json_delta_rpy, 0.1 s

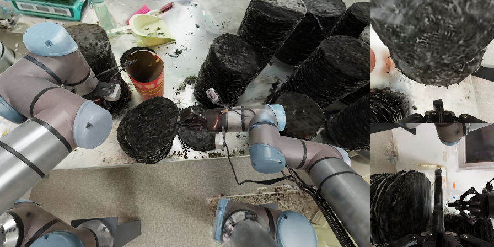R 348 -4 215, 18 92 -34, 7 33 94, 7. L 391 226 198, 0 0 -100, -98 21 0, 0. Camera 82 2 749, 43 -7 -90, -8 -100 4

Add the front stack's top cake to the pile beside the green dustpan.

{"right": {"position": {"x": 20.0, "y": -1.9, "z": 12.5}, "rotation": {"roll": -1.1, "pitch": -0.1, "yaw": 0.4}, "grip": 0.00}}
